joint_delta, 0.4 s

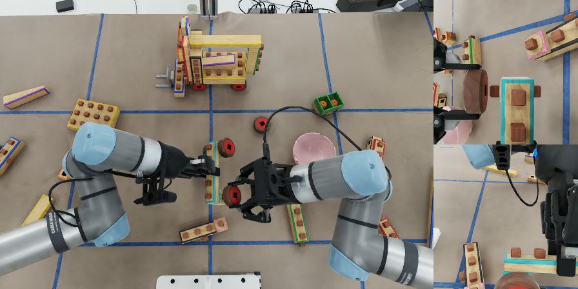R joints 23 -73 100 -28 113 -2, 306 -64 129, 1 71 -71, 100 1 2, 51. L joints -27 -123 -85 -153 -116 -269, 366 -11 113, -2 -70 -71, 1 71 -70, 32. Camera 186 -21 805, 35 -1 -94, -2 -100 0

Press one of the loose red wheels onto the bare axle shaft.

R495499504496488500459 L500500500500500500468
